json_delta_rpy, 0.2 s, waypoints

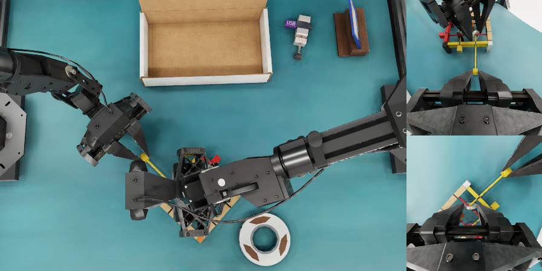R -127 43 43, -1 27 -96, 100 2 0, 31. L -46 128 38, -53 -55 -65, -71 70 0, 11. Camera -166 4 766, 21 0 -98, -2 -100 0

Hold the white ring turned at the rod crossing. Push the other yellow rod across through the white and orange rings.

{"right": {"position": {"x": 0.0, "y": 0.0, "z": -0.2}, "rotation": {"roll": -0.1, "pitch": 0.0, "yaw": -0.1}, "grip": 0.00}, "left": {"position": {"x": 1.1, "y": -1.7, "z": 1.0}, "rotation": {"roll": -0.3, "pitch": 0.1, "yaw": 0.2}, "grip": 0.00}}
